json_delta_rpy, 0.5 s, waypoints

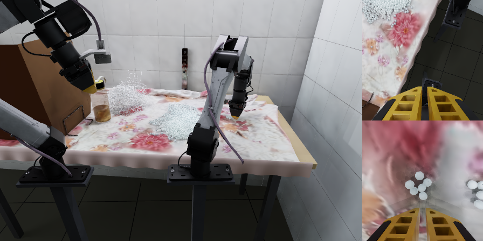R 371 -435 17, 0 0 -100, 87 -49 0, 5. L 59 85 273, 13 -40 -91, -95 -32 0, 5. Camera -543 -160 488, 88 -2 -47, -2 -100 0

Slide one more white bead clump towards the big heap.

{"right": {"position": {"x": 14.8, "y": 29.1, "z": -1.7}, "rotation": {"roll": 0.0, "pitch": 0.1, "yaw": 4.7}, "grip": 0.05}}
